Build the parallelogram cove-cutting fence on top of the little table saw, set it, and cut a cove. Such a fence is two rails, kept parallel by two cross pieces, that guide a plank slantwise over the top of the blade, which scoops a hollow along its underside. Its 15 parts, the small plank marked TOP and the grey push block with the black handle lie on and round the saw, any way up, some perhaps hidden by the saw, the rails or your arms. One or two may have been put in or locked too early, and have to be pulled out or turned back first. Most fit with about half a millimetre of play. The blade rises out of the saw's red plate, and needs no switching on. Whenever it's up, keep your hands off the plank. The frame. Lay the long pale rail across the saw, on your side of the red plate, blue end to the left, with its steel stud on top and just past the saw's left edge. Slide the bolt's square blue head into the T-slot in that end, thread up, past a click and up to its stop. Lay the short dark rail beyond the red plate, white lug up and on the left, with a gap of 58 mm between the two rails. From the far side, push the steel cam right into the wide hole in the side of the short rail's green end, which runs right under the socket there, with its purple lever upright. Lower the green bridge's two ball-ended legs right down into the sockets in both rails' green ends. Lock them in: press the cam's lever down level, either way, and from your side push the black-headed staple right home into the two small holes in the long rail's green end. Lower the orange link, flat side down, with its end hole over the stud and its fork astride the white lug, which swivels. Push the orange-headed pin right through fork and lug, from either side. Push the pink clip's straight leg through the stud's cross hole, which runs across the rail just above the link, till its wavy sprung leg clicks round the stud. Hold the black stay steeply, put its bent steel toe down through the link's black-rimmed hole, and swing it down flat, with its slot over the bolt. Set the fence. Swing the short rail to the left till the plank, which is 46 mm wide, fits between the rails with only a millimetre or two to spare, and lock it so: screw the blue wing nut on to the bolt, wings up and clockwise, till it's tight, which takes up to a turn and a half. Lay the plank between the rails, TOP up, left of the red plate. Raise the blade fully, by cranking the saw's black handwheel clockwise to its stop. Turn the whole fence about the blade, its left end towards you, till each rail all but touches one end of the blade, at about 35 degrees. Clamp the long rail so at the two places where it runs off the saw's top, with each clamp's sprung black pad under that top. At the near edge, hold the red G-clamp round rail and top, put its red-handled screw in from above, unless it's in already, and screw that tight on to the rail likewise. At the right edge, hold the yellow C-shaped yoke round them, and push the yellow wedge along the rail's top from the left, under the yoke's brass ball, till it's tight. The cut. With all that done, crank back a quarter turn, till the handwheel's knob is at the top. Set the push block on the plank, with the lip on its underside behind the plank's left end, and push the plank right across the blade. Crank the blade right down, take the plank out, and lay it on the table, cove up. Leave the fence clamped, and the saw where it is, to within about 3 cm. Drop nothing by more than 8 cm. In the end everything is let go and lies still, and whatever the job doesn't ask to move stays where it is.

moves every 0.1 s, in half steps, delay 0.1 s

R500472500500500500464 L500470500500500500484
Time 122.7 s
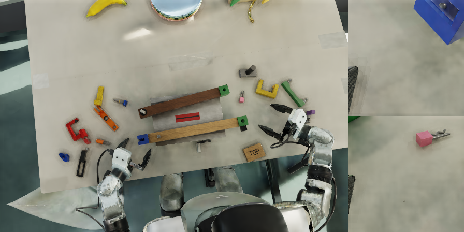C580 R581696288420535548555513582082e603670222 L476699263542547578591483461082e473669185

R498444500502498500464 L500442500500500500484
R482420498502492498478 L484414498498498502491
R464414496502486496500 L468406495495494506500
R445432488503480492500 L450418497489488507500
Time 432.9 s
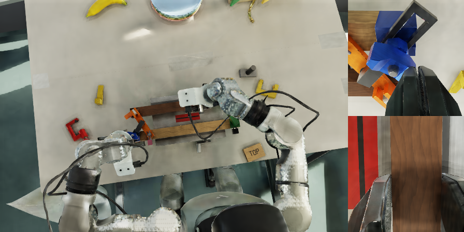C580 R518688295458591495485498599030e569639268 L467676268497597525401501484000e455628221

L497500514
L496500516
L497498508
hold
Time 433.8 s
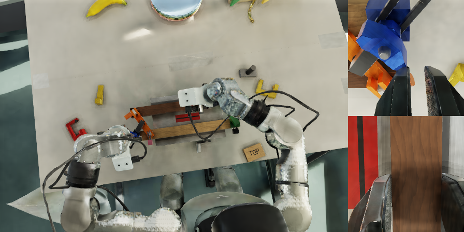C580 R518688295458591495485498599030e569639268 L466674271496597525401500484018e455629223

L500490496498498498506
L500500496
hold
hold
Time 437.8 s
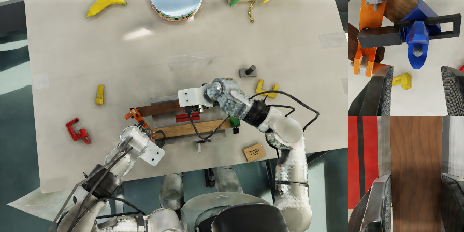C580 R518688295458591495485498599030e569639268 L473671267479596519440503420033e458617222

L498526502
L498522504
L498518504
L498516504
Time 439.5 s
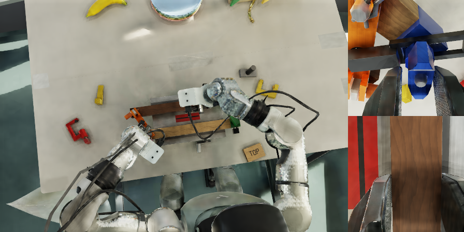C580 R518688295458591495485498599030e569639268 L472679268479596517439501421018e459618225

L500502500500500500484
L500502500500500500484
L500500500500500500484
L500500500
hold
hold
hold
R498500500
R496500498
R496500498
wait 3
L500500500500512500490
L500500500500526500490
L500500502500536500490
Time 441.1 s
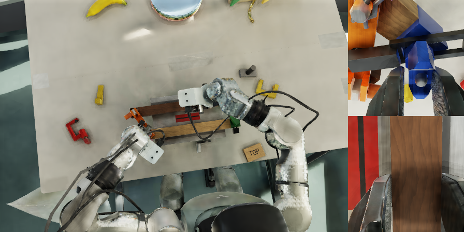C580 R517688295458591495485499599030e569639268 L472679268479596518436501423016e458618225

L500500502500538502490
L500500500500538502490
L500500500500538500490
L500500500500538500490
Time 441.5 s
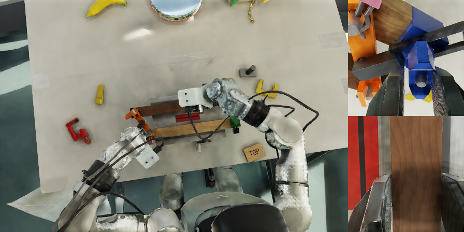C580 R517688295458591495485499599030e569639268 L472679269484596522421501439016e458618223

L500500500500538502490
L500498500500538502490
L500498500500538500490
L502500500500538500490
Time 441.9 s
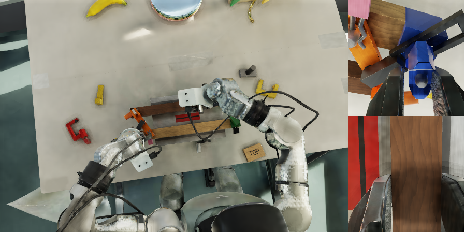C580 R517688295458591495485499599030e569639268 L472679269489596525409501458016e458619222

L500500500500538500490
L502500500500538502490
L502498500500538502490
L502500500500538502490
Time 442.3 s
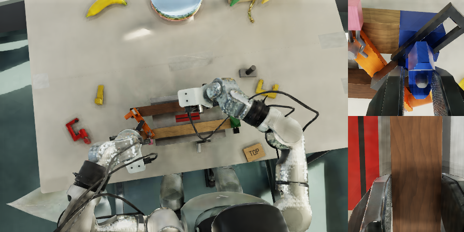C580 R517688295458591495485499599030e569639268 L472679269495596527402501480016e458619222

L502500500500538500490
L500500500500538500490
L500500500500538500490
L502500500500538502490
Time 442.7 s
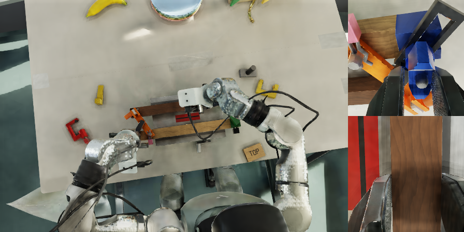C580 R517688295458591495485499599030e569639268 L472679269502596528400501502016e458618222

L502500502500538502490
L502500502500538502490
L502500500500538500490
L502500500502538500490
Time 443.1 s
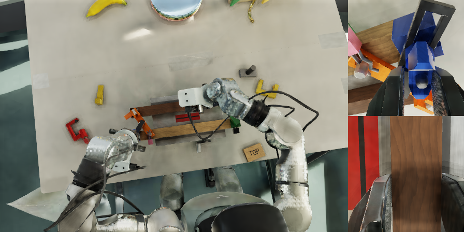C580 R517688295458591495485499599030e569639268 L473679269508596526403501525016e458618223

L502498502502538502490
L500498502502538502490
L502500502502540502490
L502500502502540502490
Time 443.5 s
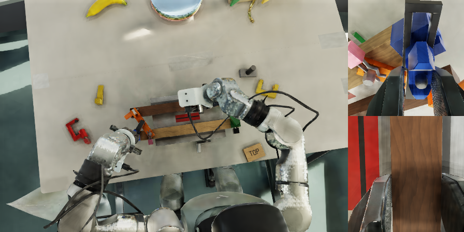C580 R517688295458591495485499599030e569639268 L473679269513596524411501546016e458618223

L500500502502538502490
L502500502502538500490
L502500502502538500490
L502500502502540502490
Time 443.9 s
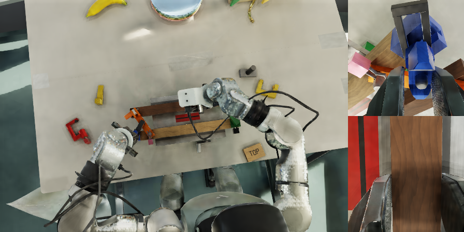C580 R517688295458591495485499599030e569639268 L473679269518596520423501564016e458618222

L502500502502540502490
L502504500500526500490
L500500500500500500490
L500500500500500500490
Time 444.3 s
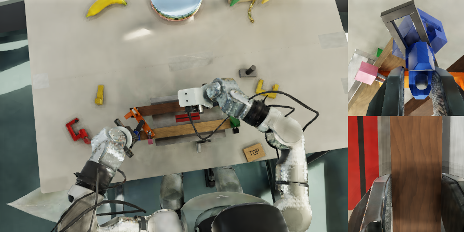C580 R518688295458591495485499599030e569639268 L473679269521596517437500577016e459614222

hold
L498498504
L500496504
L500496504
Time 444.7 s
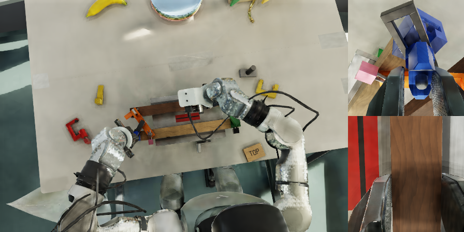C580 R517688295458591495485499599030e569639268 L474679269521596516437501577016e460614222

L500498504
L500496504502500500516
L500496504502502500516
L500496504502502502513
L498498504
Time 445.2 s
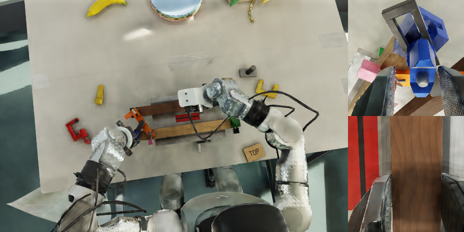C580 R517688295458591495485499599030e569639268 L474679269521596516437501578030e460614222

hold
hold
hold
R500500500500500500514
R500502500500500500512
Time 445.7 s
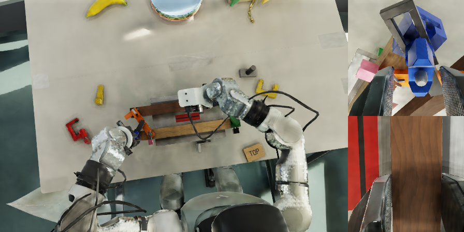C580 R517688295458591495485499599030e569639268 L474679269521596516437500578031e460614223

R500502500500500500509
R505498507
R505498507
R506498505
